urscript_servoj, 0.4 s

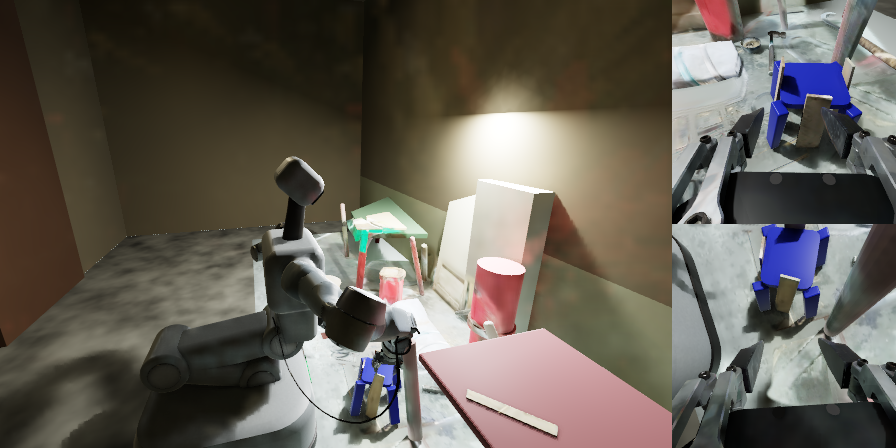R joints 87 14 -150 127 50 -30 -32, 277 -232 335, 5 36 -93, 95 -29 -6, 60. L joints 96 -35 15 -126 -25 1 -30, 244 76 250, 72 -43 -54, -49 -87 4, 61. Camera -134 -1059 1161, 26 92 -29, 96 -27 0
servoj([1.5258, 0.2463, -2.6093, 2.2198, 0.8659, -0.5249, -0.5512]) # right
rq_move(104) # right
servoj([1.6787, -0.6053, 0.2561, -2.2025, -0.4335, 0.0214, -0.5242]) # left
rq_move(102) # left

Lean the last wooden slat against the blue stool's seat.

servoj([1.7546, 0.5510, -2.6524, 2.2180, 0.8251, -0.4884, -0.7817]) # right
rq_move(103) # right
rq_move(98) # left
